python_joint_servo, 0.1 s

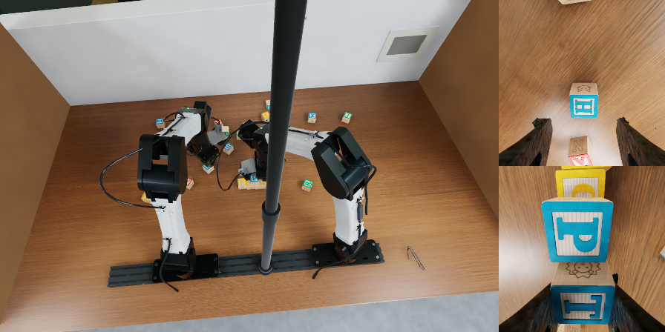R joints 38 112 78 -56 0 -51, 282 -26 69, 1 1 -100, 100 -1 1, 30. L joints -11 114 82 -56 0 38, 368 178 68, 3 -1 -100, -75 -66 -1, 55. Camera -172 47 920, 51 -2 -86, -8 -100 -2
right.servo_j([0.668, 1.951, 1.366, -0.970, -0.001, -0.896])
right.gripper.move(0.030)
left.servo_j([-0.191, 1.983, 1.431, -0.982, 0.004, 0.666])
left.gripper.move(0.055)

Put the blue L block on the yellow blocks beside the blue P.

right.servo_j([0.679, 1.978, 1.350, -0.942, 0.000, -0.876])
right.gripper.move(0.012)
left.servo_j([-0.186, 2.014, 1.415, -0.969, 0.003, 0.672])
left.gripper.move(0.056)
